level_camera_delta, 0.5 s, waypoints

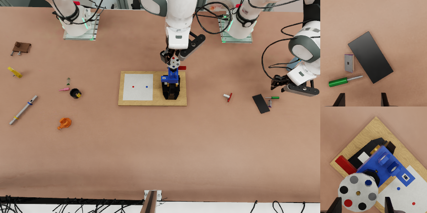R 57 661 450, -2 100 0, -71 -2 -70, 58. L 601 803 368, -1 100 0, -97 -1 26, 50. Camera 936, 0 95 32, 100 0 0

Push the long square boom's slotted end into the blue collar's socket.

R297517461500537500471 L500500500500500500499
